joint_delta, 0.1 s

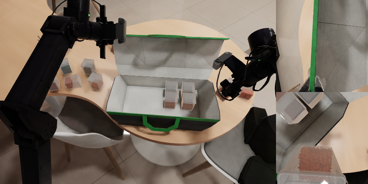R joints -1 98 97 -73 -12 -38, 374 -282 180, 23 17 -96, 60 -80 0, 48. L joints -15 125 137 -50 24 84, 563 103 267, 58 -55 -59, -68 6 -73, 5. Camera 0 -1 704, 57 4 -82, 2 -100 -4

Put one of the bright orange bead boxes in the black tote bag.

R633451432586586809487 L500500500500500500495
